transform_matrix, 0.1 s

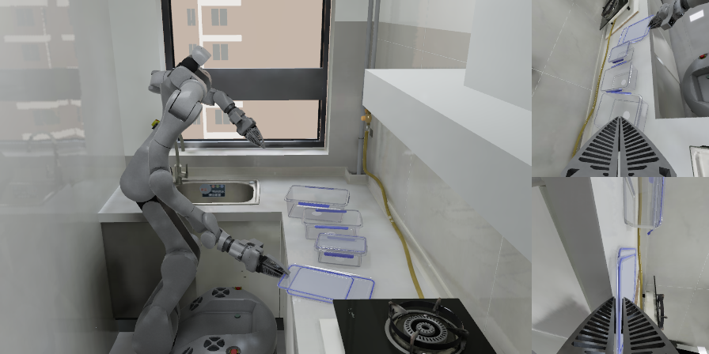R 361 -324 14, 86 -44 -26, 23 -12 97, 10. L 281 341 330, 62 -49 -61, -73 -7 -69, 0. Base. Camera 259 -1877 978, 2 94 -34, 100 -2 0
right matrix: 0.455 0.230 0.860 0.361 0.891 -0.118 -0.439 -0.324 0.000 0.966 -0.258 0.014; gripper: 0.010
left matrix: -0.292 -0.725 0.623 0.281 -0.871 -0.067 -0.487 0.341 0.395 -0.685 -0.612 0.330; gripper: 0.000
base: 0.000 0.000 0.000

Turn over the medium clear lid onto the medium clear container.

right matrix: 0.453 0.198 0.869 0.362 0.891 -0.109 -0.440 -0.324 0.008 0.974 -0.226 0.031; gripper: 0.000
left matrix: -0.293 -0.724 0.624 0.281 -0.871 -0.067 -0.487 0.341 0.395 -0.686 -0.611 0.330
